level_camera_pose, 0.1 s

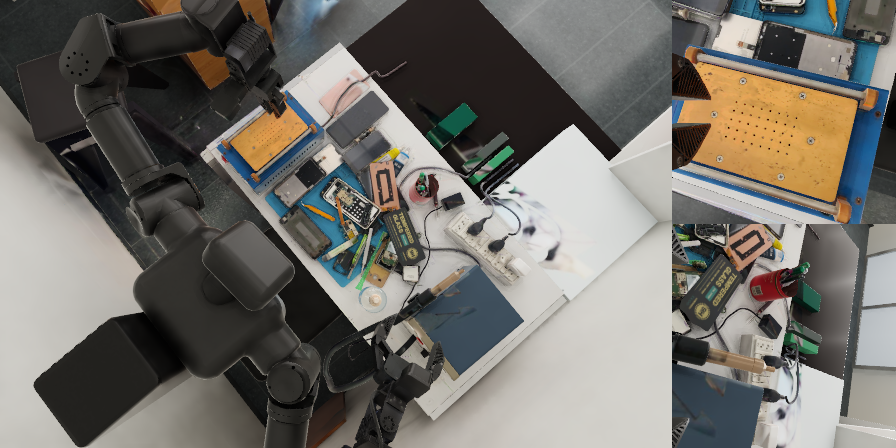R 180 951 -102, 42 60 68, 84 2 -54, 103. L -154 1023 420, 9 99 -11, -82 13 56, 18. Camera 1224, 0 99 13, 100 0 0
R545738225542560568584502446103 L462756355509599489418513556018

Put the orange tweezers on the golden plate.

L464756352501600498431502573018
